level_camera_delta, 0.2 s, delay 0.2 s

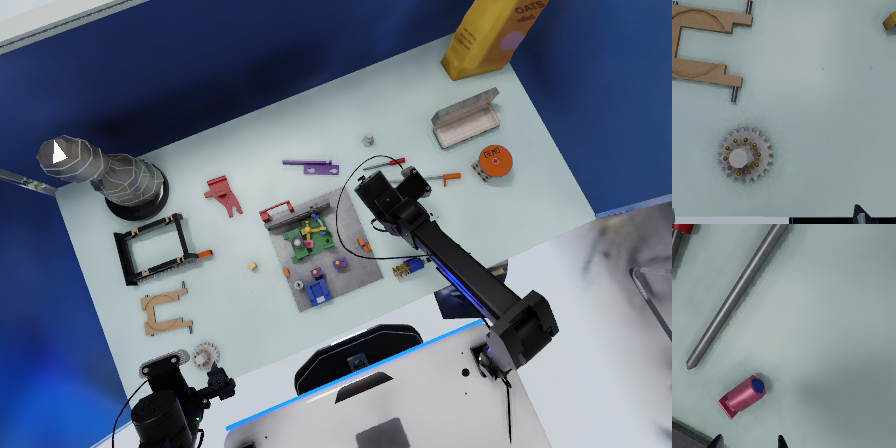R 105 907 188, -3 94 33, 62 28 -73, 23. L -264 775 -165, -16 88 44, 94 0 35, 79. Camera 968, 0 99 15, 100 0 0

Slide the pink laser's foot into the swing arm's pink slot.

R505503502480526524499 L500500500500500500501
